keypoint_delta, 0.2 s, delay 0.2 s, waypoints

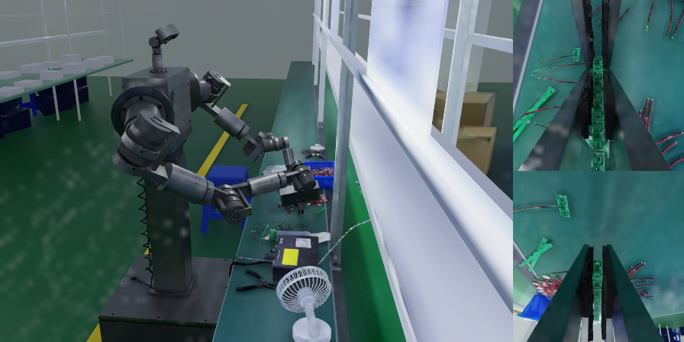R 195 851 1820, 12 86 49, -98 18 -8, 8. L 191 841 1853, 19 83 -53, -98 18 -7, 8. Camera 891, 0 34 94, 100 0 0

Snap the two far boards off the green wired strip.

R507524469485469545495467547 L501499499504500501493502500
